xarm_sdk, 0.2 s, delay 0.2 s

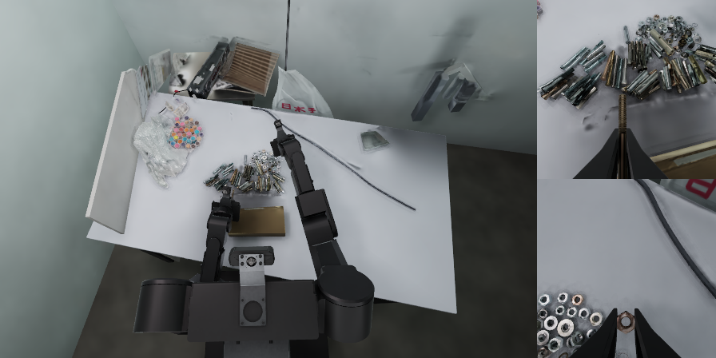R 645 -87 66, 61 21 -77, 34 -94 1, 15. L 382 109 96, 75 -12 -64, -19 -98 -4, 7. Camera -5 -43 1144, 41 1 -91, -3 -100 -2
right.set_servo_cartesian([645.5, -86.5, 66.3, 179.4, -40.1, 20.3])
right.set_gripper_position(125)
left.set_servo_cartesian([381.8, 108.8, 95.9, -176.7, -49.8, -13.6])
left.set_gripper_position(56)

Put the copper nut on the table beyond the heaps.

right.set_servo_cartesian([679.0, -23.6, 44.3, 180.4, -40.5, 14.8])
right.set_gripper_position(85)
left.set_servo_cartesian([309.3, 96.2, 85.9, -179.7, -49.8, -0.3])
left.set_gripper_position(7)
